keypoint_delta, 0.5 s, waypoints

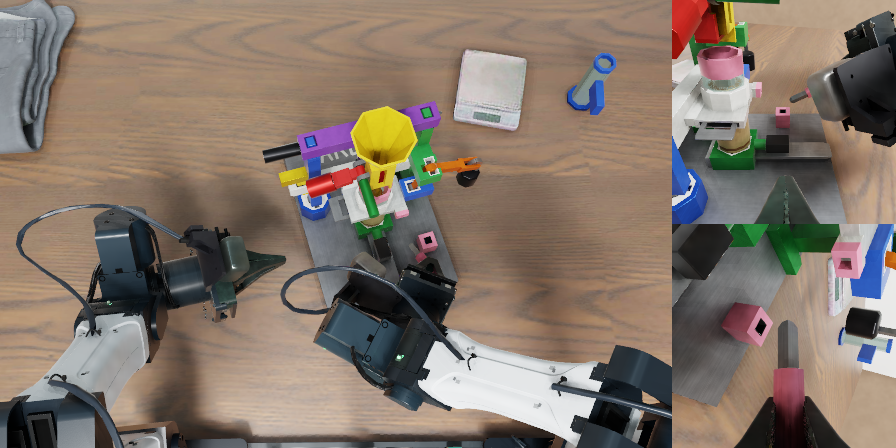R 122 832 226, 29 53 79, 22 -84 49, 13. L -75 783 221, 94 20 28, 29 -1 -96, 0. Camera 925, 0 95 33, 100 0 0

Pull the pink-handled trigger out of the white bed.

R500482512506501495484526489 L500500500
